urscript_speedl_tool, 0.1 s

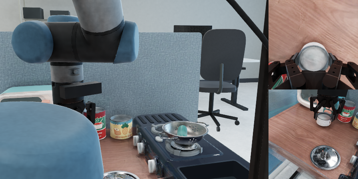R -160 253 588, 0 100 0, -76 0 -66, 62. Camera 287, 0 20 98, 100 0 0

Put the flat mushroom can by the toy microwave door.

speedl(in_tool([-0.002, 0.000, -0.004, 0.00, 0.00, 0.00]), a=5)
rq_move(6)
